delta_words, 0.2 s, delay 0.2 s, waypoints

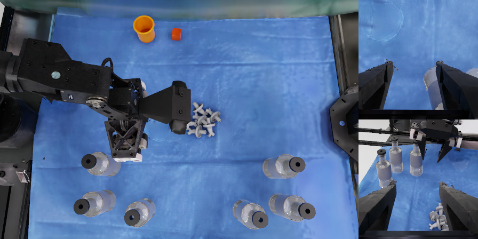R 238 344 100, -98 14 -12, -13 -1 99, 42. L -100 525 102, 10 99 -12, 0 -12 -99, 42. Camera 680, -3 97 24, 100 4 0

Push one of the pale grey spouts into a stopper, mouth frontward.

R right 0 tipaway 0 open 1 L right 53 down 26 away 29 tipnear 3 ccw 7 tipleft 9 open 1
